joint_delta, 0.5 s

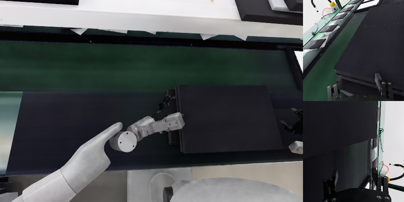R joints -64 41 45 -104 -33 -34 9, 295 -484 130, 85 22 -49, 50 1 87, 71. L joints -6 59 49 -122 -20 4 -6, 339 27 160, 51 -80 -31, -85 -42 -33, 70. Camera 157 198 753, 33 -12 -94, -5 -99 11

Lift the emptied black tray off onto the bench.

R451542597384746730756500 L554498480451323549529501
